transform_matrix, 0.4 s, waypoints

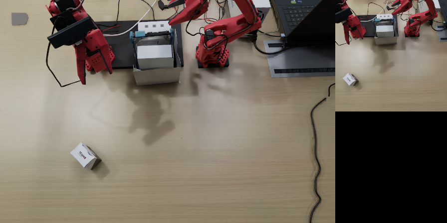R 131 -117 171, 56 34 -76, -51 86 0, 58. L 2 53 205, 5 -72 -69, 100 3 4, 50. Camera 397 30 605, -35 1 -94, 4 100 -1
right matrix: -0.649 -0.512 0.563 0.131 -0.386 0.859 0.336 -0.117 -0.655 0.001 -0.755 0.171; gripper: 0.058
left matrix: 0.009 0.998 0.055 0.002 0.688 0.034 -0.724 0.053 -0.725 0.044 -0.687 0.205; gripper: 0.050

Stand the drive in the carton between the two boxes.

right matrix: -0.648 -0.512 0.564 0.131 -0.386 0.859 0.336 -0.117 -0.656 0.001 -0.754 0.171; gripper: 0.059
left matrix: 0.010 0.998 0.056 0.002 0.666 0.035 -0.745 0.053 -0.746 0.045 -0.664 0.211
